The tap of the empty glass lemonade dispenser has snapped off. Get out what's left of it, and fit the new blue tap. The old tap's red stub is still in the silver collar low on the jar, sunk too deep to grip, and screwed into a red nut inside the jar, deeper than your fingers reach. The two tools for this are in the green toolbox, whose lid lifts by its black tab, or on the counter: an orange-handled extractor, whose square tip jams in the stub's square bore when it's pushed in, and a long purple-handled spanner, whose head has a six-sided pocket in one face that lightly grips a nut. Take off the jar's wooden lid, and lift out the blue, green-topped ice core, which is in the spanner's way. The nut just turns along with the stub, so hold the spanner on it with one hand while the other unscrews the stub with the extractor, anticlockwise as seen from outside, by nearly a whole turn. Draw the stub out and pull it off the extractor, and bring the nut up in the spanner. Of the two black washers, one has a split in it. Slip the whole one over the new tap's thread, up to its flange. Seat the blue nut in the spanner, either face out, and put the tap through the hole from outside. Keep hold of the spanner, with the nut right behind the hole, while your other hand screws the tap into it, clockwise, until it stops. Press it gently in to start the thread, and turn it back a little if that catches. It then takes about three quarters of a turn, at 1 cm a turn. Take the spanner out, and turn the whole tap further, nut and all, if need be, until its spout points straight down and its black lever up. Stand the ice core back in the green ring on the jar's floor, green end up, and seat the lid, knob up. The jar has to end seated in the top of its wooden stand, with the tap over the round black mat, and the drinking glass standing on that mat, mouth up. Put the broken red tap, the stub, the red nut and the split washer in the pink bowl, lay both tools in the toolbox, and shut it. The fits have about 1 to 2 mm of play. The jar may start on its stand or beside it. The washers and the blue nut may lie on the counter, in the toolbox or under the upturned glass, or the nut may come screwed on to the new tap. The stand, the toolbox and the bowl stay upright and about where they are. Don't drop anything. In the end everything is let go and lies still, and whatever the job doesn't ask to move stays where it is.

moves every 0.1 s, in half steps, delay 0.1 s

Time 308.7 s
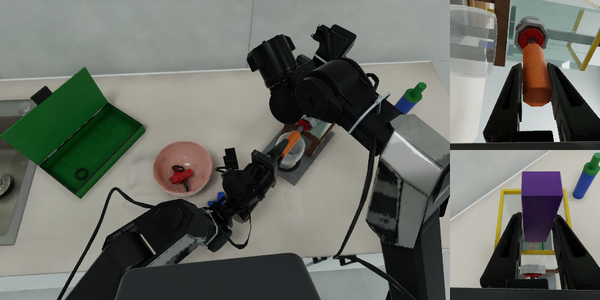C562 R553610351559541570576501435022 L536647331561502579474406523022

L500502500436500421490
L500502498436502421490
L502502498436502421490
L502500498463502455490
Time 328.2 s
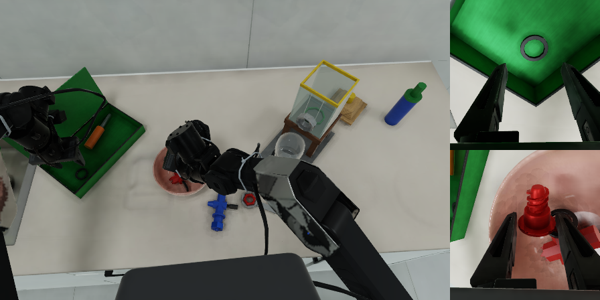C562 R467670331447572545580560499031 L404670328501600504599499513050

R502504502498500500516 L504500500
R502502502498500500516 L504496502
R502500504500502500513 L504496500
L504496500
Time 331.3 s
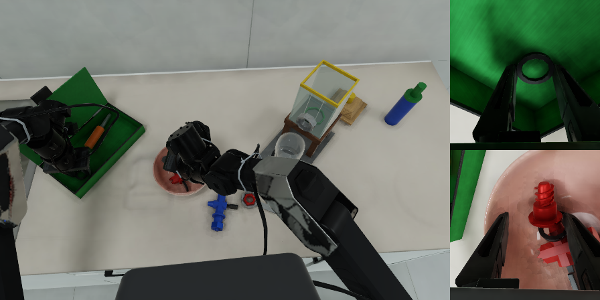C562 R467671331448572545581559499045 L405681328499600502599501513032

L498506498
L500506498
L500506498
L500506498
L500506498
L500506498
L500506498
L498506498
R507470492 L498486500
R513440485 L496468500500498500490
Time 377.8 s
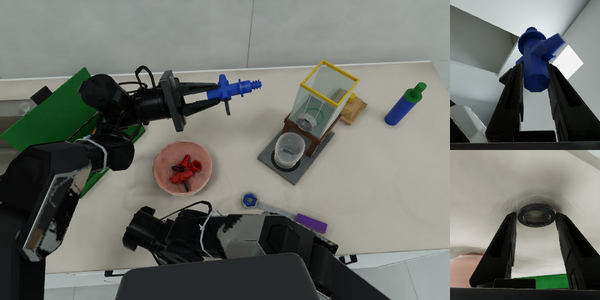C562 R474678285481595525414495449032 L498606335598483510480416551020

R576402528483522535490
R588400534481526537490
R590398537479526537490
R587398542479526539490
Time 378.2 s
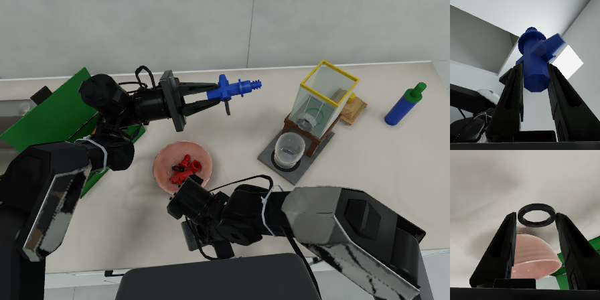C562 R490663289463592513411469466032 L498606335598483510480416551020

R583398548479528539490
R580398554479530539490
R576398556479530539490
R572398563479530539490
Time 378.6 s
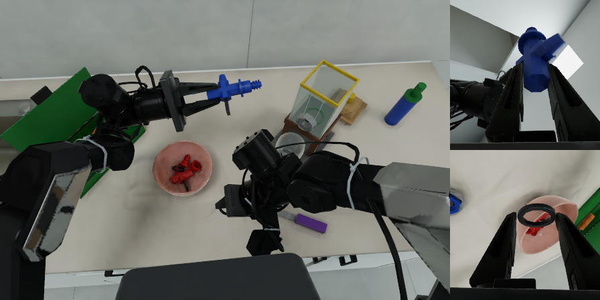C562 R504646298442581506419442490032 L498606335598483510480416551020

R567396569481530539490
R561396577481530539490
R558396578481530537490
R552402584481528537490
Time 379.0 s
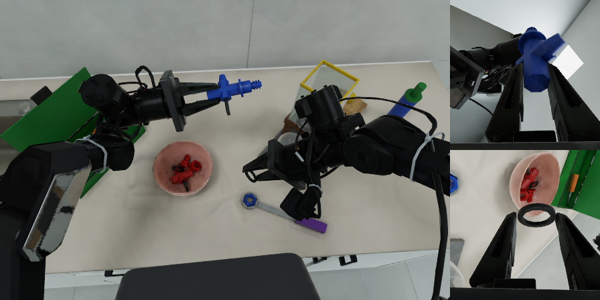C562 R516629310424564505437424517032 L498606335598483510480416551020

R546406586479528537490
R538412591479528535490
R533412593480526533490
R522420582486522529490
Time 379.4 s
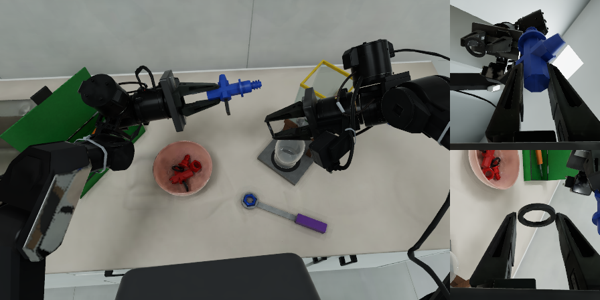C562 R523612327411545511463417542032 L498606335598483510480416551020

R511432573488520525490
R489450547495512518490
R474464528501506512490
R479478509502502506490
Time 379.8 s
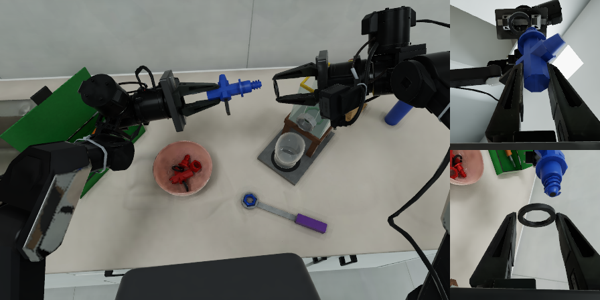C562 R523605337408535517478417552032 L498606335598483510480416551020

R488484499
R498484498
R498484496
R498486496
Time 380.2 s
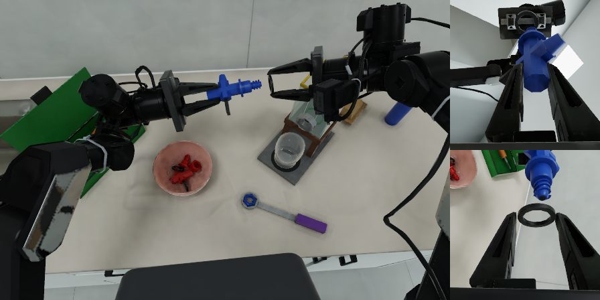C562 R521604338407533517480417552032 L498606335598483510480416551020

R498486496
R498488496
R498492496
R500494498
R500496498
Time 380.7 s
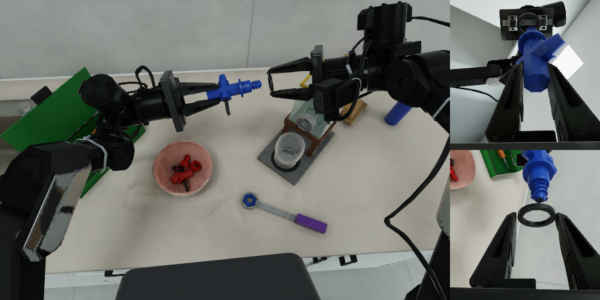C562 R521603338407533517480416551032 L498606335598483510480416551020

hold
hold
R494502500
R488504499
R490504497
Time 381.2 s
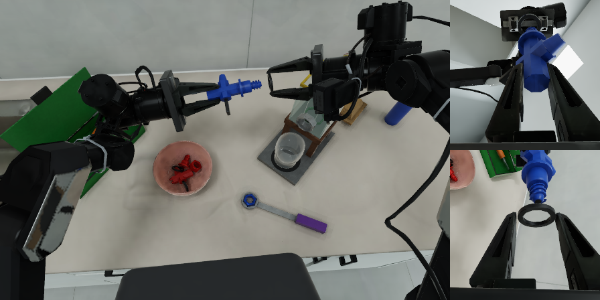C562 R520603338407533517480417551032 L498606335598483510480416551020

R490502497
R488500499
R486500497
R486504497
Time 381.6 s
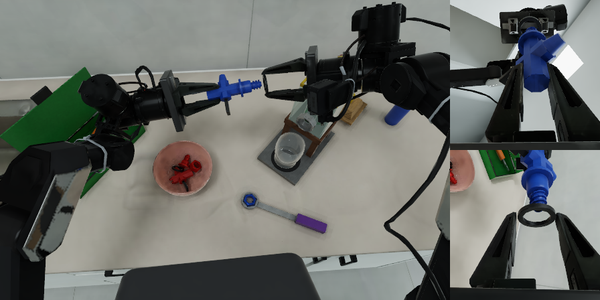C562 R518603338407533517480417551032 L498606335598483510480416551020

R486506499
R486504499
R484504499
R484506499
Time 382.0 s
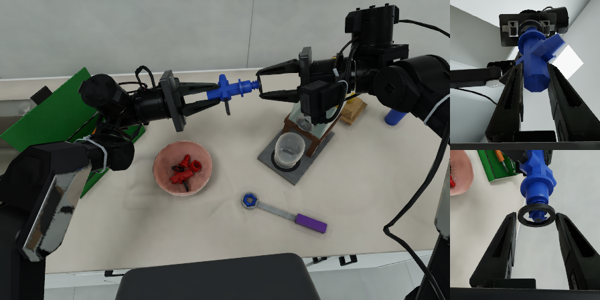C562 R515603337407533518480416551032 L498606335598483510480416551020

R488506499
R488506499
R488506499
R484506497
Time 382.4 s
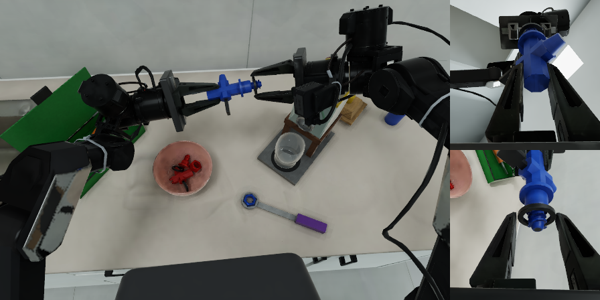C562 R513603337407533517480416551032 L498606335598483510480416551020

R484506499
R488504499
R488504497
R486506499
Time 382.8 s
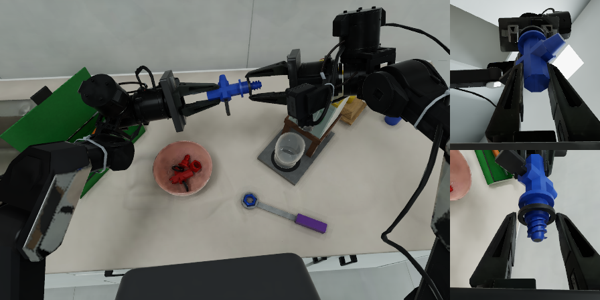C562 R511604337407533518480416551032 L498606335598483510480416551020

R486504499
R492504499
R496504500
hold
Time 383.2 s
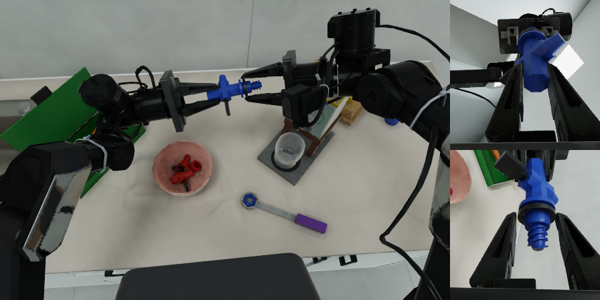C562 R509604336407533518480416551032 L498606335598483510480416551020

hold
hold
R500502500498500500515
R500502500498500500515
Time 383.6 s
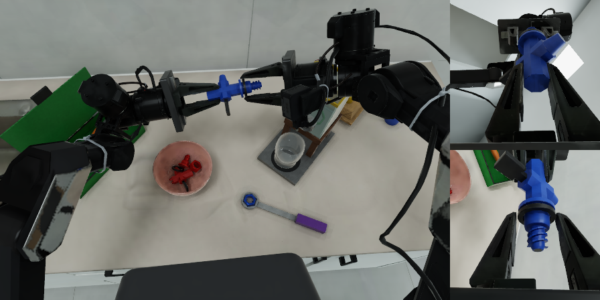C562 R509604336407533518480416551035 L498606335598483510480416551020

R500502500500500500511
hold
hold
hold
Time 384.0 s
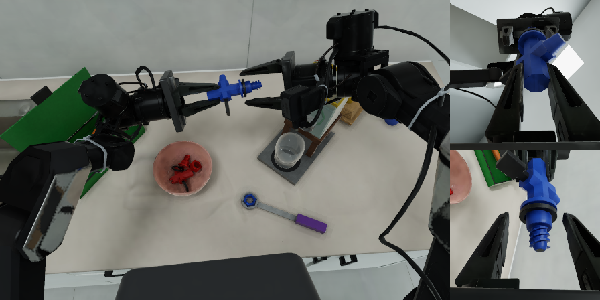C562 R509605336407533517480417551045 L498606335598483510480416551020

hold
R520492503
R538486505502500500500
R557484510498504500500
R566488509494506500500
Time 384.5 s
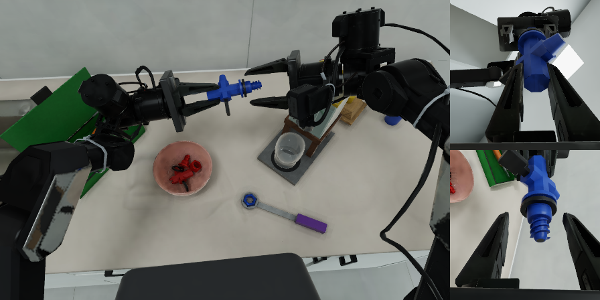C562 R514604337407533516480417553045 L498606335598483510480416551020

R562498502480512501500
R554510496466518500500
R541524485452524499500 L529532490504480504490
R530532480444528500500 L559564482509462509490
